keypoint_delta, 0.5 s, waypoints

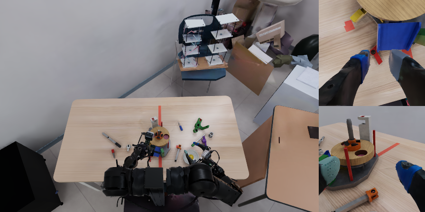R 152 1070 366, -69 -4 73, 72 4 69, 70. L -84 1109 374, 13 93 35, 95 -2 -30, 21. Camera 1224, -2 86 52, 100 2 0

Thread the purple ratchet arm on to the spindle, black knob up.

R534522481562557566548556503 L451494473570453532541463562
